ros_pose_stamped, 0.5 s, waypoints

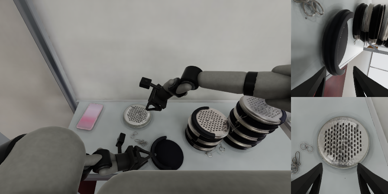R 507 32 125, 14 55 -82, 97 -25 0, 50. L 295 42 51, 31 -85 -43, 15 -40 90, 39. Base. Camera 65 63 618, 71 -2 -71, -1 -100 2
right_pose: {position: {x: 0.5067, y: 0.0324, z: 0.1254}, orientation: {x: -0.755, y: -0.583, z: -0.235, w: 0.185}}
right_gripper: {position: 0.0499}
left_pose: {position: {x: 0.2946, y: 0.0420, z: 0.0506}, orientation: {x: 0.832, y: 0.151, z: 0.092, w: 0.526}}
left_gripper: {position: 0.0393}
base: {forward: 0.0000, left: 0.0000, turn_left: 0.000}

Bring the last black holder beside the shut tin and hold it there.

right_pose: {position: {x: 0.5070, y: 0.0327, z: 0.1258}, orientation: {x: -0.755, y: -0.583, z: -0.237, w: 0.185}}
left_pose: {position: {x: 0.2984, y: 0.0423, z: 0.0274}, orientation: {x: 0.836, y: 0.150, z: 0.099, w: 0.519}}
left_gripper: {position: 0.0399}
